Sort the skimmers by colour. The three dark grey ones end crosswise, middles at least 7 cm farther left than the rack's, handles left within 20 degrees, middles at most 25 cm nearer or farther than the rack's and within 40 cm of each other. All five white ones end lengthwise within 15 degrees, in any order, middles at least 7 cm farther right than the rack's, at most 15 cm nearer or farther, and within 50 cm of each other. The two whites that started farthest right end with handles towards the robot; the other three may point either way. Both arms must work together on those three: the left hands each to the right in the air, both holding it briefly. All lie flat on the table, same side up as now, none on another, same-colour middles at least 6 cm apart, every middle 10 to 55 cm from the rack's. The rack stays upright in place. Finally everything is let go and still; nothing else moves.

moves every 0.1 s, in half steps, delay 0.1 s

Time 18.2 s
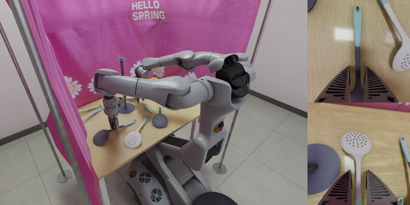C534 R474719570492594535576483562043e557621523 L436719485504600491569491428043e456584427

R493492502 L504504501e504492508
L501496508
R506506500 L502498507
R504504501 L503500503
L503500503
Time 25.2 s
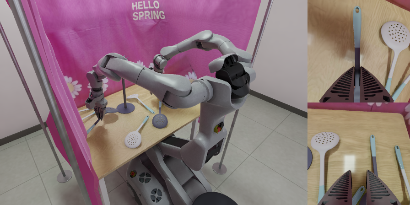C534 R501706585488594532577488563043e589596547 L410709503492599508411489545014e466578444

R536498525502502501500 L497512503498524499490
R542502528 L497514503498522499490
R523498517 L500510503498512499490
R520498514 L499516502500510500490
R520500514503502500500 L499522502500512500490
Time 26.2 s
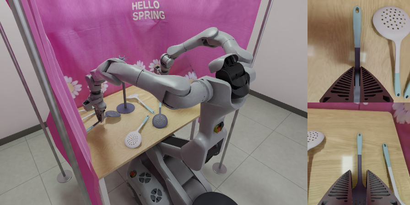C534 R513707592488593534579488561043e598592549 L410716504495600508424491565014e466584446

R509500508 L499512502500506500490e508508512
R511500509 L497512500e508510515
R509498508 L501506511502504501490
R506498505 L501502508
R502498504 L503502503
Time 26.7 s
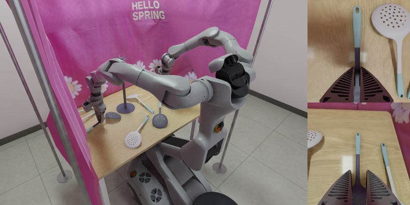C534 R514707593488593534579488560043e599592550 L409718504494600508427490568014e467586448

R502500504
hold
R502500504
hold
hold
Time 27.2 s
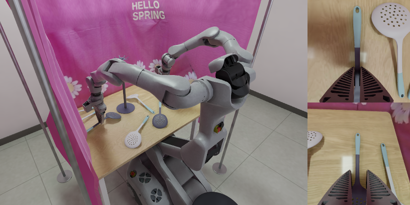C534 R515706593488593534579488561043e599592550 L409718504494600508427490568014e467586448

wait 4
R500518500 L500500500500500500531
R500532500 L500500500500500500531
R502536501 L500500500500500500525
R502530501 L500500500500500500505
R500524500
R500518500
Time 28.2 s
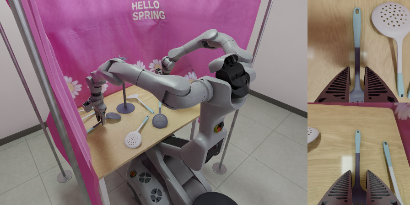C534 R515713594488593534578488561043e598595550 L409718504494600508427490568042e467586448

R500514500
R499512502502502501500
R499512502
R500512500
R501512498
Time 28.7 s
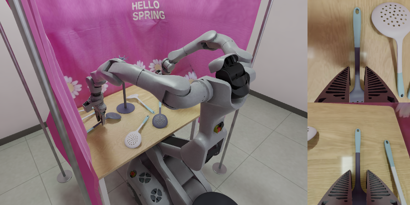C534 R515716594488593535579488560043e598597550 L409718504494600508427490568042e467586448

R500510500
R500506503
R499502502
hold
hold
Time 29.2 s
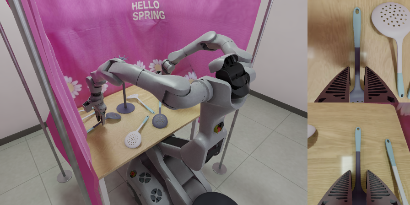C534 R515717594488593535579488560043e598598550 L409718504494600508427490568042e467585448

R500500500500500500460 L500470500
R500500500500500500460 L500442497
R500500500500500500477 L500432497
R500454500500500500487 L491426489
R500408500499500502487 L481420482
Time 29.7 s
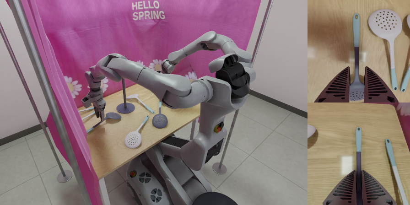C534 R515716594488593535579488560014e598597550 L409708503494600508427490568042e467579446

R496426502500500503487 L485448487
R492466501 L493480496
R495492496 L501498496
R496494499 L500500494
R496496499 L500502494
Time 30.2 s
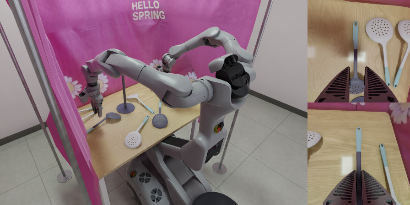C534 R515707594488593535579488560014e600592550 L407700502494599509427490567042e467574443

R496496499 L498502496
R496496499
R497496497
hold
hold
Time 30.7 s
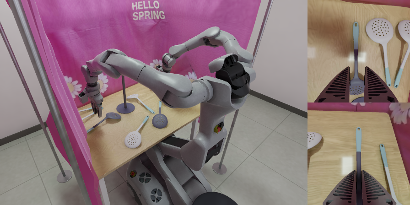C534 R515706594487593535579488560014e601591550 L407700501494600508427490568042e467574443

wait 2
R495496475497490500490
R492494451496480499490
R490492434496474499490
R491492430494474500490
R492492435494476500490
R492492435497474500490
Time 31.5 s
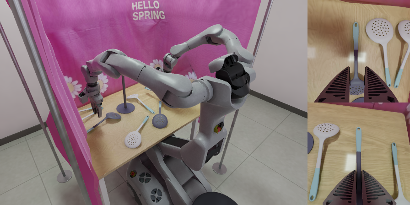C534 R512704580481594528567492573014e603588550 L407700501494600508427490568042e467574443

R491492430497472500490
R492492433496474502490
R488492434497474503490e514502502
R485494432497472503490e512506502
R490500434497474500490
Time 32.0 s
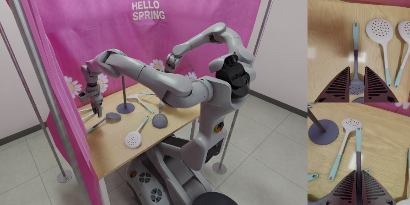C534 R509702563473594521549495587014e606586550 L407700501494600508427490568042e467574443

R486502436497474500490
R475500434499470502490
R477500444500474500490
R473502445500474500490
R464504440500470500490e469514500
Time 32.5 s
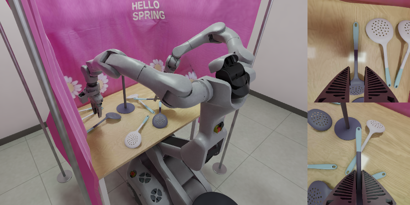C534 R503701548468594513528497596014e603586549 L407700501494600508427490568042e467574443

R469506447500474500490e470516498
R469512453501476498490
R456508452501472498490
R457508455501474498490
R456510460503476500490
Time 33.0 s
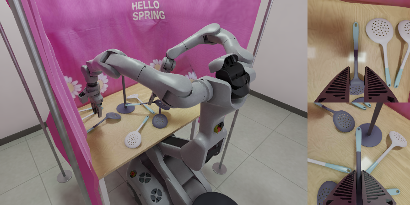C534 R492701535465593505504496600014e594587548 L407700501494600508427490568042e467574443

R448510459503474500490e446522486
R449510462503474497490e445524485
R452516464503474497490
R446516465504474498490
R442512464504474498490
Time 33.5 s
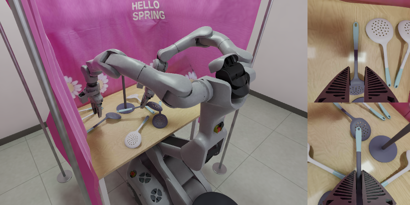C534 R478702526464593499482494598014e581591544 L407700501494600508427490568042e467574443

R439514464503474500490
R438516465503474500490
R438516465503474500490
R461512478501486498490e465528476
R464518480503486500490e467534474
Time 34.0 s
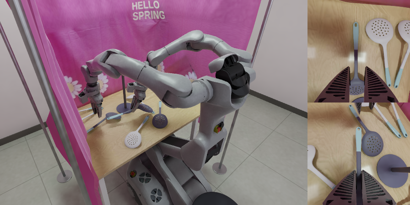C534 R462703517464593493461491592014e566594536 L407700501494600508427490568042e467574443

R455528475503480500490
R446528467502478501490
R464522477501484498490
R476528485501490498490
R481532492503492500490
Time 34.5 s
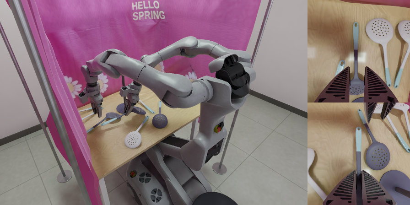C534 R451707512465593489448490585014e558601528 L407700501494600508427490568042e467574443

R487534491503492500490
R490528494500494500490
R491524495500494500490
R493522499
R496518499
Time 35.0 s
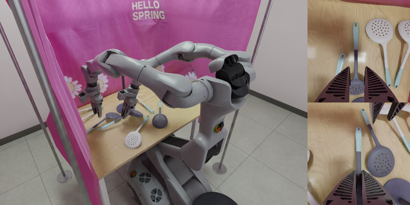C534 R447713509464593488444489582014e555606524 L407700501494600508427490568042e467574443

R500516500501498498490
R499516502503496500490
R499514502e498522493
R499514502e496524492
R504516501500500497490
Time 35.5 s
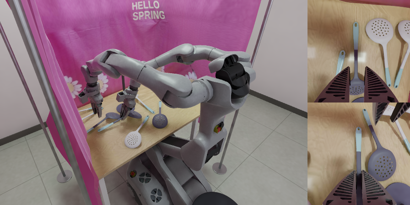C534 R445715509464592488442488580014e554609522 L407700501494600508427490568042e467574443

R503510503
R503506503
R503506503
R505506504
R505506504
R502504504
R502504504
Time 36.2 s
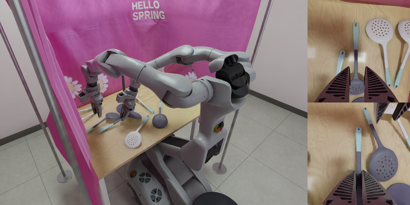C534 R445716508465593488442488580014e553611521 L407700501494600508427490568042e467574443

R503502503
hold
hold
hold
hold
R500500500500500500531
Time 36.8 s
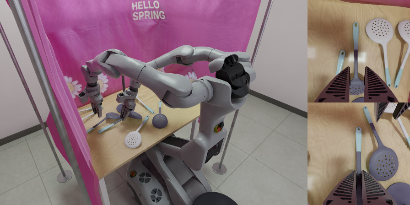C534 R445716509465593488442489580014e553611521 L407700501494600508427490568042e467574443

R500500500500500500531
R500500500500500500524
hold
hold
hold
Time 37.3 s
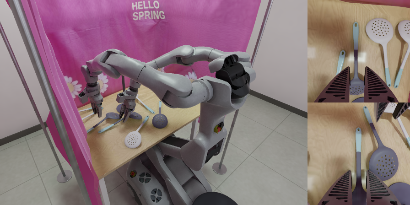C534 R445716509465593488442488580043e554610522 L407700501494600508427490568042e467574443

hold
R509474505500496500500
R519450508
R545432525504486501500
R568426534506476502500
R569442543507476504500
R561460539507478504500e567462554
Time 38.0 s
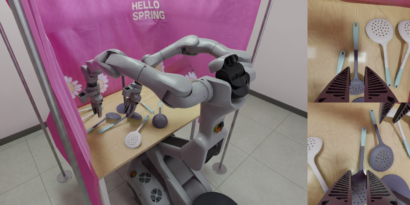C534 R457705513467593487432486572043e562598532 L407700501494600508427490568042e467574443

R559470532506476502500e566476546
R537480515500486503500
R537486518502486504500
R553490527506478502500
R562486529506476502500
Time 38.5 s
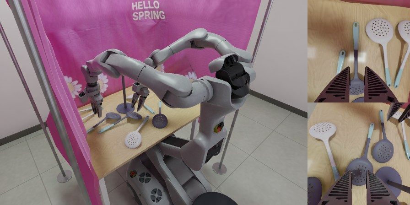C534 R470701520468593486421482558043e576591541 L407700501494600508427490568042e467574443

R559486529505476504500
R562488529505474504500
R560490528506474502500
R560492528507476501500e560498516
R562494526510476501500e558500515
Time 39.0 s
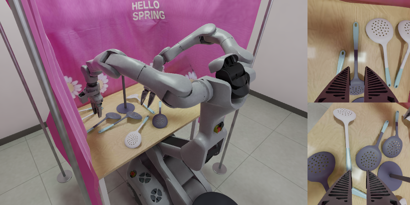C534 R487699529470594485410478538043e590586547 L407700501494600508427490568042e467574443

R554496520510480501500
R558500518515478497500
R563502522522476493500
R538498511515484495500
R530500507519488493500
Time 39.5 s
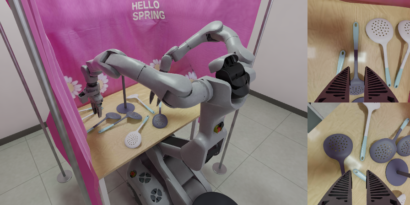C534 R502700534475597492404477517043e599582548 L407700501494600508427490568042e467574443

R542508509528486489500e487474491
R539508504533488486500e465472486
R533512499534492484500
R519510493537494484500
R512510489536496486500
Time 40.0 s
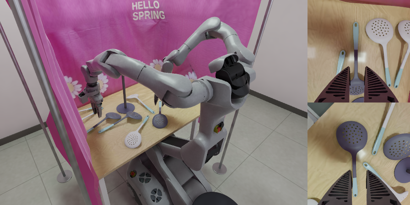C534 R511703536486598516401486504043e592576545 L407700501494600508427490568042e467574443

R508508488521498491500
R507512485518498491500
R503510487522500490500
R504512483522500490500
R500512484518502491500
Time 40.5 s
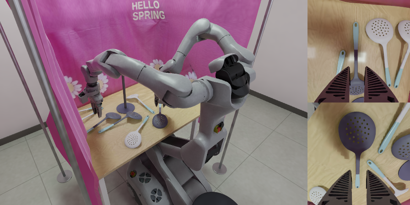C534 R513705535495593537400494501043e573576536 L407700501494600508427490568042e467574443

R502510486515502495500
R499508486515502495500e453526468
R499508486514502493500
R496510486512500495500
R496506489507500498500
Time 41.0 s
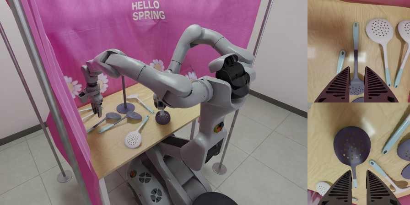C534 R513707534501587550400499503043e561581528 L407700501494600508427490568042e467574443

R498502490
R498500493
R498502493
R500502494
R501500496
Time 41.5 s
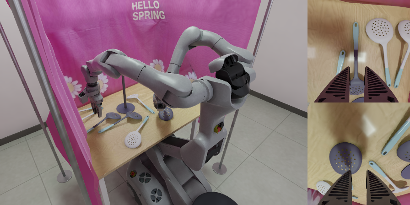C534 R513707533501585552400500503043e559583526 L407700501494600508427490568042e467574443

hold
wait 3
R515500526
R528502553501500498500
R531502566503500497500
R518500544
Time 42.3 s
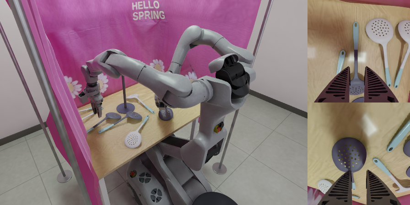C534 R517708539503585552400501504043e561581529 L407700501494600508427490568042e467574443

R516496534501498498500
R518496534503498497500
R517496533
R511498528
R509498523503498500500
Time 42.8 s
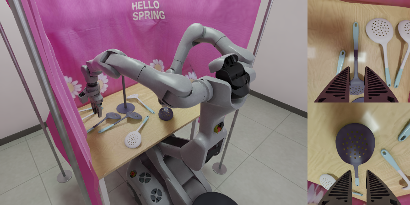C534 R522707547504585553400503504043e566579532 L407700501494600508427490568042e467574443

R507498519
R507498516
R505498515
R505498512
R502498513501498498500
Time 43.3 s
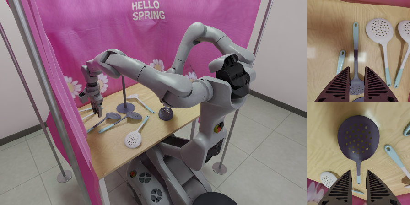C534 R524707550504584554400503504043e568577533 L407700501494600508427490568042e467574443

R502500513
R502500513
R502498510
R499498507
R499500504
